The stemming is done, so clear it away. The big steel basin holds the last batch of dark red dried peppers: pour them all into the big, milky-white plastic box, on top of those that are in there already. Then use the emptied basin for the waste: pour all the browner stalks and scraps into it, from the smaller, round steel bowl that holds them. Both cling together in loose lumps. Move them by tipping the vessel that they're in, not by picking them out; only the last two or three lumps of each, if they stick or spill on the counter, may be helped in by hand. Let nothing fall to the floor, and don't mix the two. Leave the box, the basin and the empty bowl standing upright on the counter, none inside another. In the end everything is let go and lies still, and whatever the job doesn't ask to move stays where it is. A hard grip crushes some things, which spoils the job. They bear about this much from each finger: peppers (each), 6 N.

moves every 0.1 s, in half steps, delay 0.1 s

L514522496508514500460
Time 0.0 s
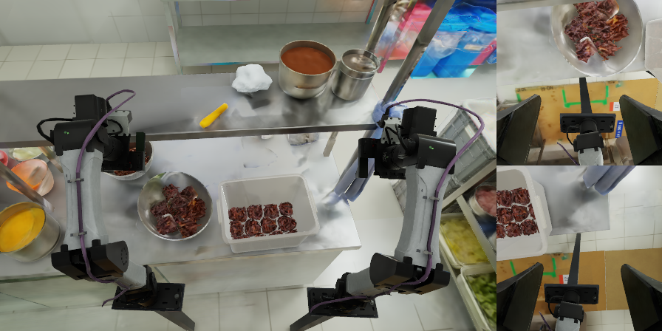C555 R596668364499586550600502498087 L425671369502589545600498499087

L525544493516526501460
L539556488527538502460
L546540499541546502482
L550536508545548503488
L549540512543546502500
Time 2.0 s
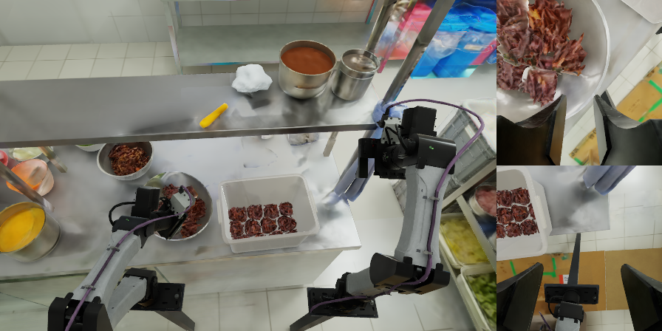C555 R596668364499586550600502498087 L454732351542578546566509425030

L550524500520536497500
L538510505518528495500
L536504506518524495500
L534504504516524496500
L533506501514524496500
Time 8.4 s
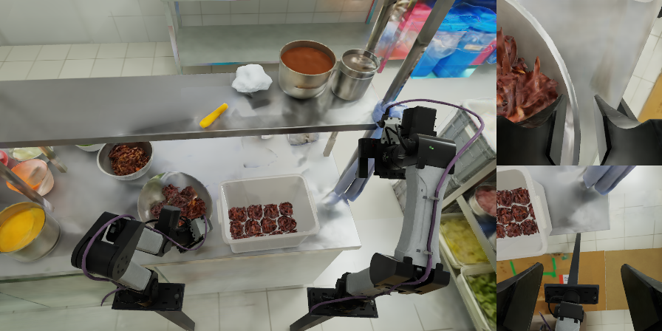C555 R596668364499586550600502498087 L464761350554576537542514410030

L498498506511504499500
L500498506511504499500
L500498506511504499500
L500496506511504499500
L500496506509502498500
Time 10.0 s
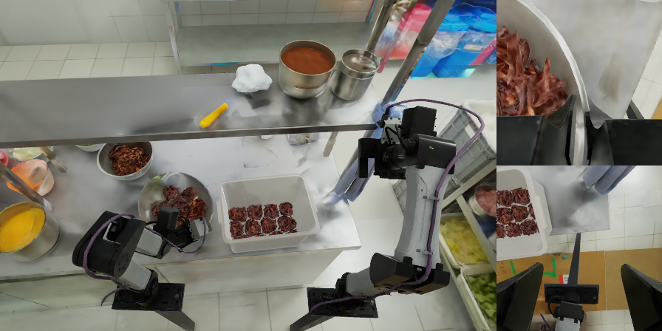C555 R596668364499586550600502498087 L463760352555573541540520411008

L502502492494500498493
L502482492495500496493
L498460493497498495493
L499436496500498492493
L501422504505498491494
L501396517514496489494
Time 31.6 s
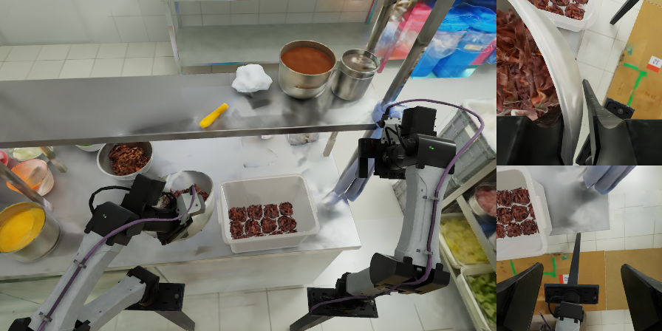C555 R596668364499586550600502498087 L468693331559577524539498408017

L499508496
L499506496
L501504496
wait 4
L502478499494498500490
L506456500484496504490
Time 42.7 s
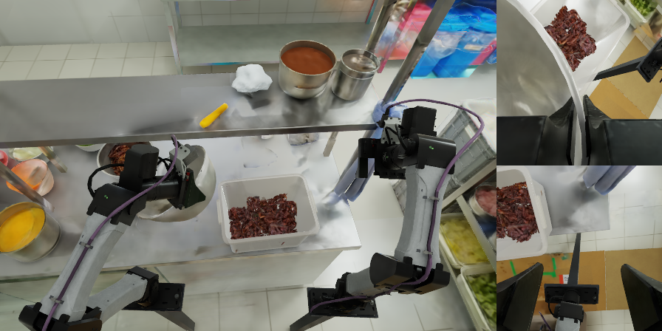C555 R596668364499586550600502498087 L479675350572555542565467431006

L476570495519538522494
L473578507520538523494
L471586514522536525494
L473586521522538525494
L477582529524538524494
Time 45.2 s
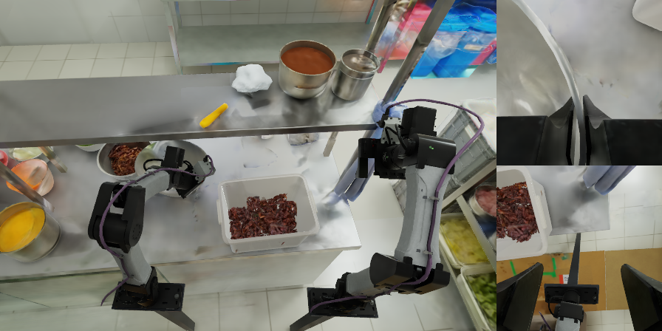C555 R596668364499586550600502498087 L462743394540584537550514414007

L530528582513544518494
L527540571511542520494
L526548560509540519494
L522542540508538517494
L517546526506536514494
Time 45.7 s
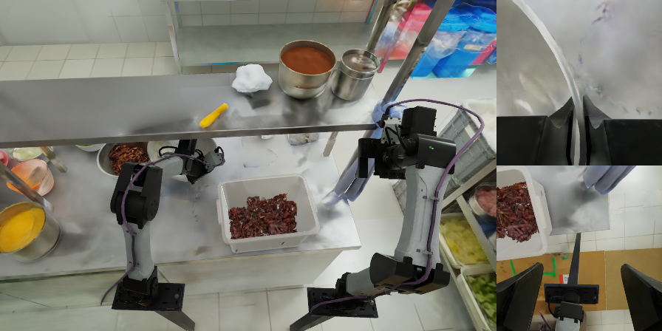C555 R596668364499586550600502498087 L466751411537585537542520412007

L514544517507534510494
L512534516510532509494
L513530514512532508494
L511524512512532508494
L513520512515532506494
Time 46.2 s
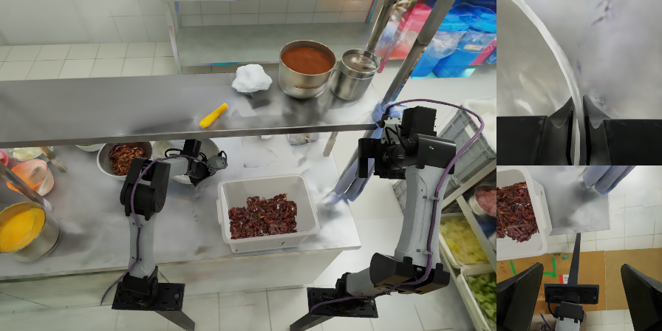C555 R596668364499586550600502498087 L466759412536587535541518411006

L511524505510532507494
L511524499508532507494
L510526495506532508494
L510530488504532507494
L510534486502532507494
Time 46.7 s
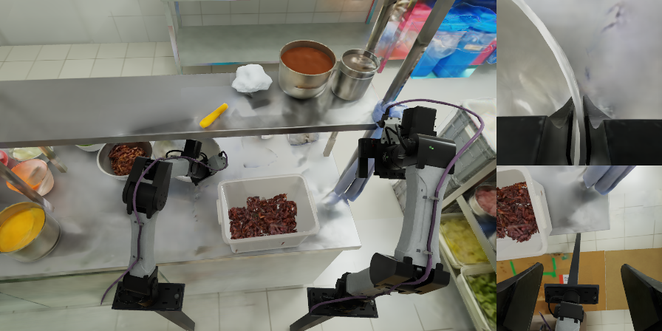C555 R596668364499586550600502498087 L467761415536585539541523412006

L509534482502532507494
L510532480500530508494
L510530474498530508494
L508528473498530508494
L507528471496530507494
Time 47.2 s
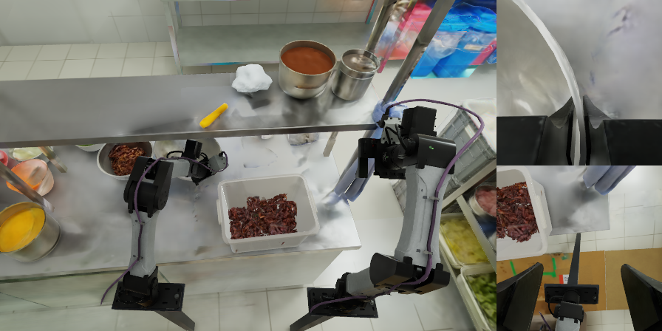C555 R596668364499586550600502498087 L467762417536584541541525412006

L508526471496530507494
L508528471496530507494
L508526471496530507494
L508524471496528507494
L508522471494524505494
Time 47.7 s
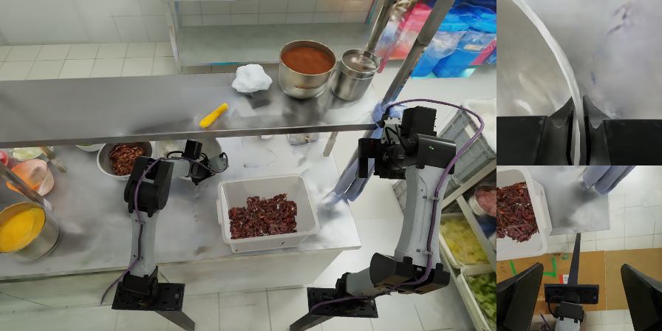C555 R596668364499586550600502498087 L467763417536584540537527411006

L507522471494520505494
L507520471493516502494
L504518472491510502494
L502518473491506502494
L501516475489502501494
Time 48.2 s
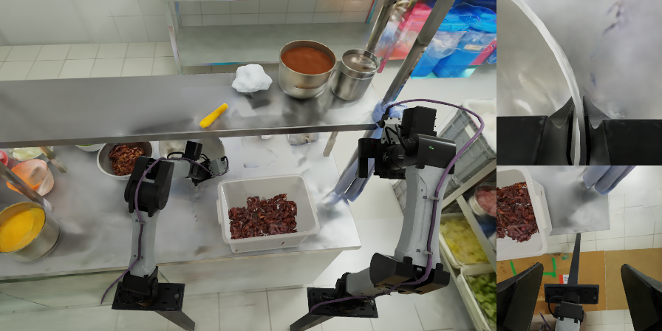C555 R596668364499586550600502498087 L467763417538584539528529409006

L500516477489500501494
L500514477490498499494
L500514477490498499494
L500514479490498499494
L500514479490498499494
L498514479490498499494
L500514479490498499494
L500514479490498499494
L499512481490498499494
L499512481490498499494
L499512481492498500494
L499512481492498500494
L499512481492500500494
L499510483492500500494
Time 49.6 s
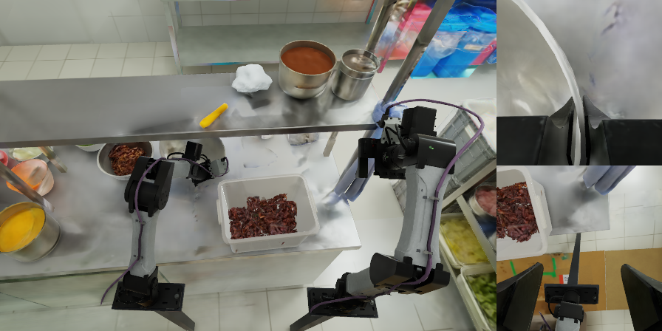C555 R596668364499586550600502498087 L468764416538584539528530409006

L499510483492500500494
L498510485494500500494
L498510485494500500494
L498510485494500500494
L498510487494500500494
L498510487493500502494
L497510489493500502494
L497508489493500502494
L497508489493500502494
L497508489493500502494
L497508489
L498508491
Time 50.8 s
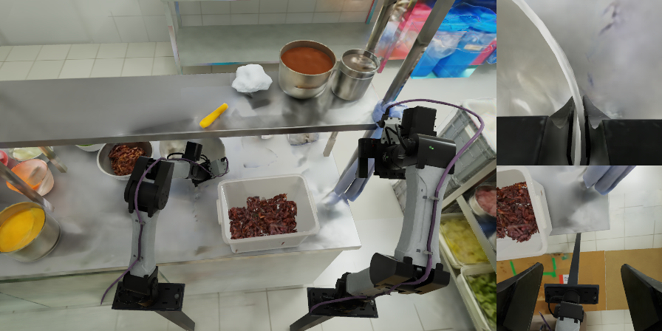C555 R596668364499586550600502498087 L468764416539584538528529408006

L498508491
L498508493
L500508494
L500508494
L500508494
L499508496498500501530
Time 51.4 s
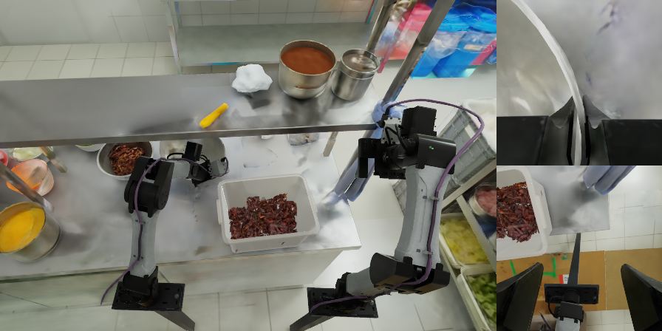C555 R596668364499586550600502498087 L468764415539584538528528408006

L499508496498500501530
L499506498498500501523
L497494518507498498500
L496492522509498498500
L496494522507498498500
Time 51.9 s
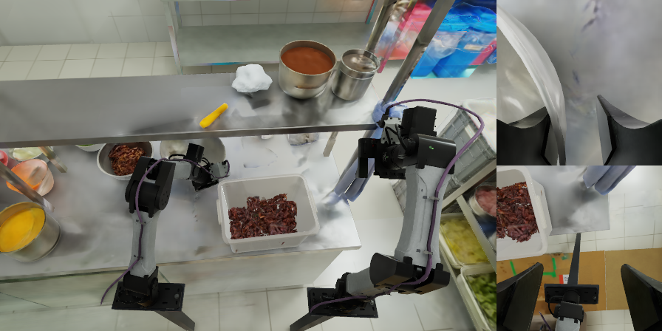C555 R596668364499586550600502498087 L468766412538586533526524407035

L496494522507498498500
L500464513508500494500
L503434503508500488500
L508400488505502483500
L514368475506506479500
L518336495517500472500
L522322519527494466500
L503362526528480462500
L480404525526468460500
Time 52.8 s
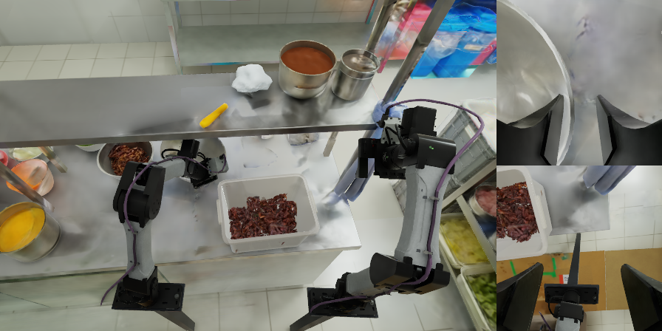C555 R596668364499586550600502498087 L471747407550580534529521407036

L460436524523460459500
L454436535527454458500
L451414554533452460500
L447394566538450461500
L440390576540448464500
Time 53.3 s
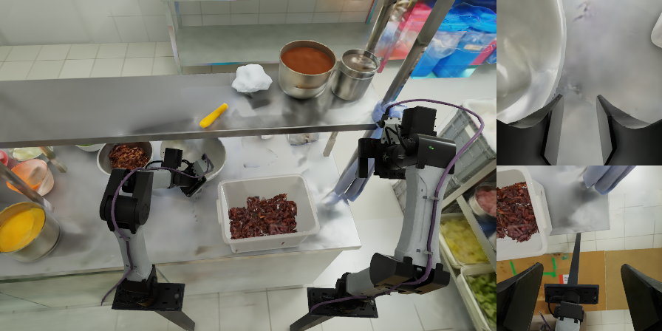C555 R596668364499586550600502498087 L461750401552573544557508418036

L431396573537448467500
L423404571531446472500
L417406570530446475500
L410406572529444479500
L402410571528444483500
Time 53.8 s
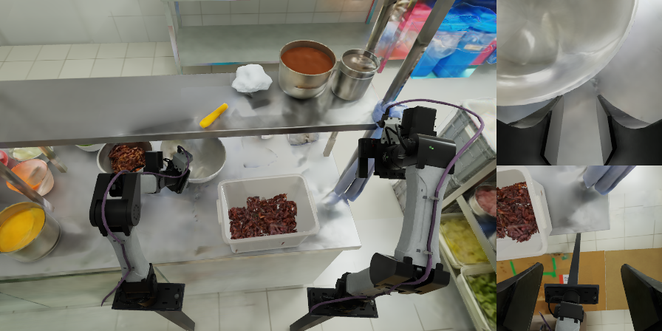C555 R596668364499586550600502498087 L447748405546566560581497441036

L423414565530456490500
L416418565529456494500
L408420565526452495500
L413422562525458499500
L402424565525454501500
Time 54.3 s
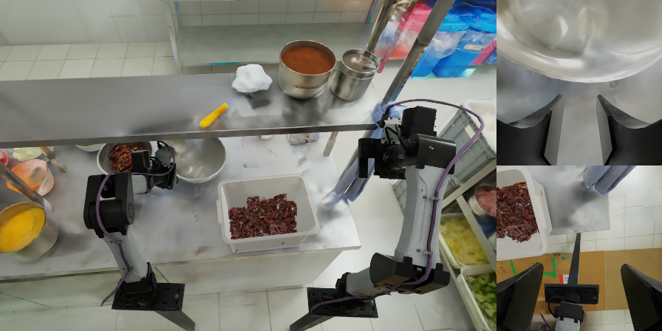C555 R596668364499586550600502498087 L435747408535565567592489463036

L396424572525452501500
L404426570527456502500
L393434567522452502500
L388444561518450501500
L397442560520456504500
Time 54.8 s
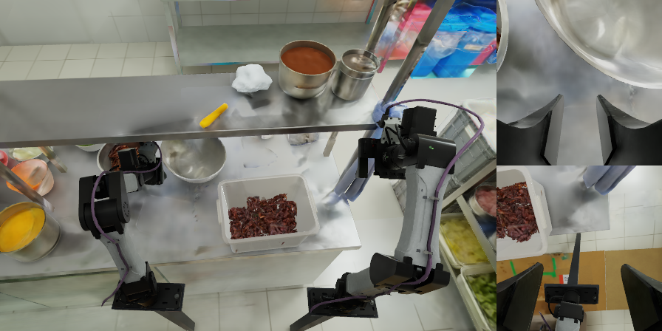C555 R596668364499586550600502498087 L424745412523565572597485482036

L390444555518452503500
L385446550514450502500
L395448546514456502500
L388452542512452503500
L382454539512452503500
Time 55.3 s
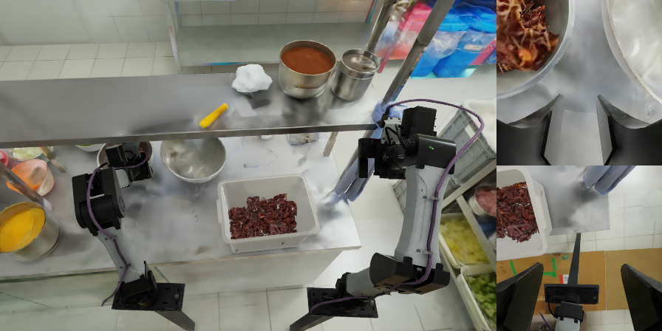C555 R596668364499586550600502498087 L407745416507566575598481507036

L389456536512454503500
L382454534512452503500
L378454533510450503500
L386452533511454505500
L381454530511452505500
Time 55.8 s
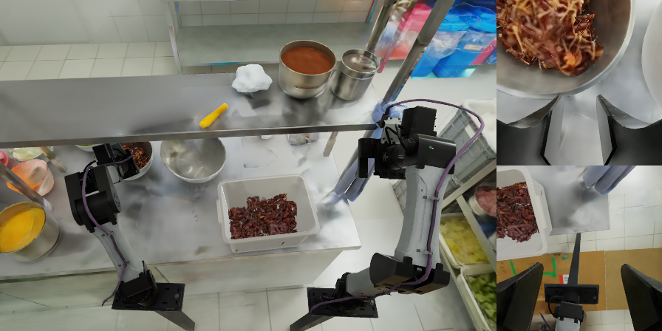C555 R596668364499586550600502498087 L391746418492569572593479530036

L378458525509450505500
L384458525509452505500
L381460523509450505500
L384462520509452505500
L387464521508454507500
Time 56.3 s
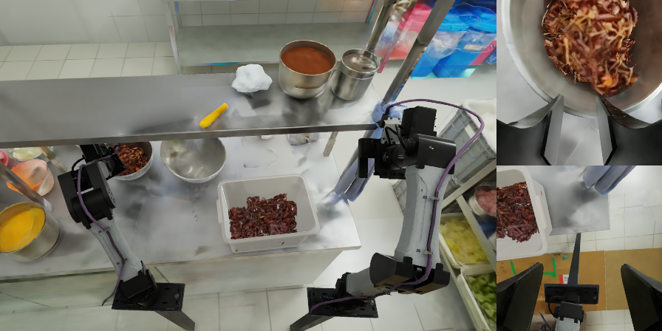C555 R596668364499586550600502498087 L378748420481572567584477549036

L408460517510464509500
L419462514510466509500
L425462515510470509500
L422460519512470510500
L422460517511472512500
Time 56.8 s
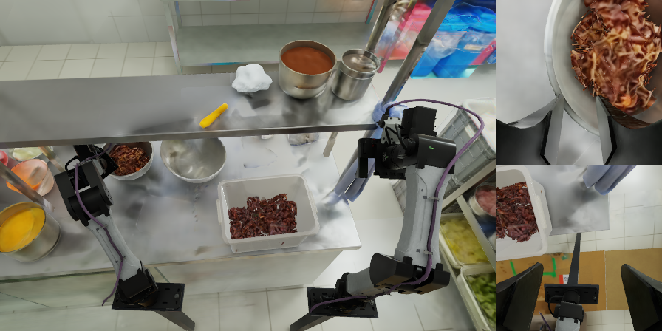C555 R596668364499586550600502498087 L368751420473575560574476563036

L427458516511474512500
L430456517513476514500
L434454518513476514500
L432454518513476514500
L432454520513476514500
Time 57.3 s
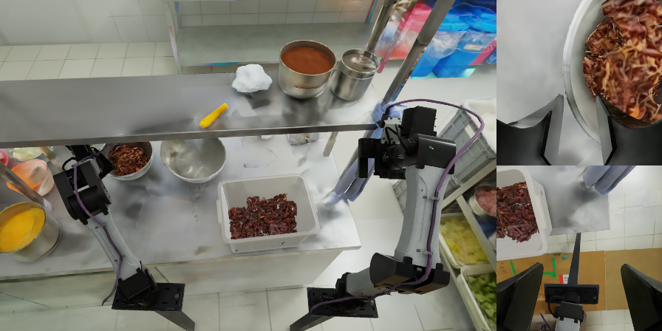C555 R596668364499586550600502498087 L365753420470577557569476568036

L436452519513480514500
L441450516513482514500
L447448516513484514500
L447448518514486517500
L449448518514486517500
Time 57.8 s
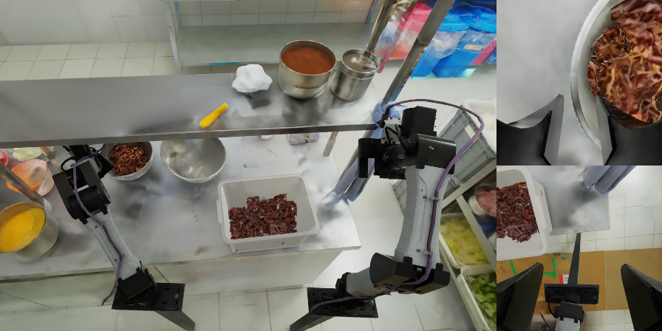C555 R596668364499586550600502498087 L363754419469577555566476571036

L449448518514486517500
L453450519514488515500
L464458517513492512500
L478466517512496510500
L490474514508500507500
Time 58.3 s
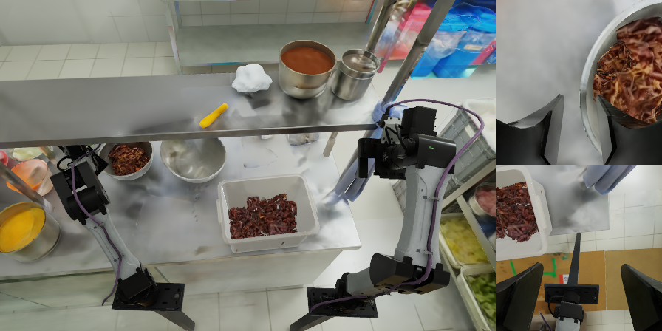C555 R596668364499586550600502498087 L357751420462574555563477574036

L497478512507500506500
L500482508
L502484507
L503486503
L504488501
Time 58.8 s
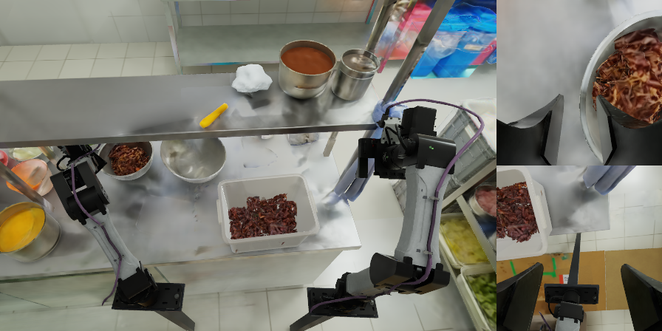C555 R596668364499586550600502498087 L356749421460572557563477574036

L504488501
L504490501
L502492499
hold
L503504497
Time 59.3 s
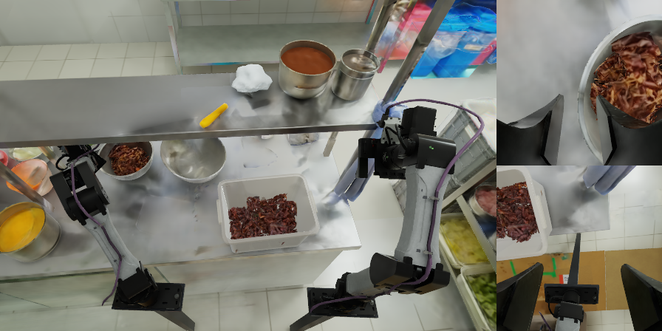C555 R596668364499586550600502498087 L355747422459571558563477574036

L503508497
L503508497
L503508497
L503508497
L503508497
L503508497
L506530502
L508550507
L512564510
L514576510
L517588507495502496500
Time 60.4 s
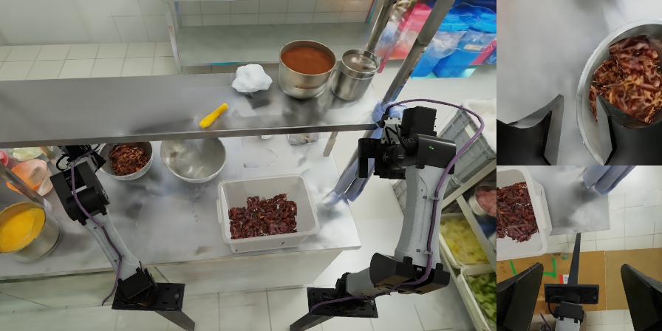C555 R596668364499586550600502498087 L355748423458569559564476573036

L516584501493500494500
L513576500493500494500
L512566503
L512566503
L513566504
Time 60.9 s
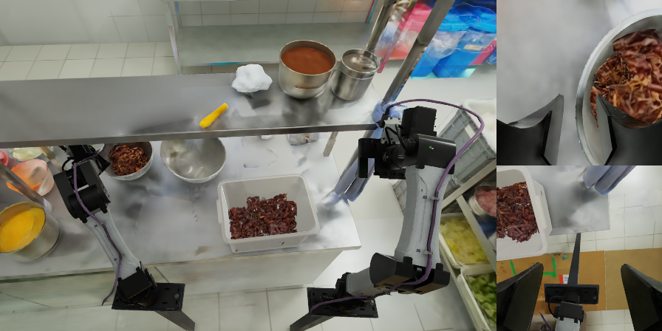C555 R596668364499586550600502498087 L357754423459570559564476573036

L513566504
L512566503
L510564501
L510558501
L508552500
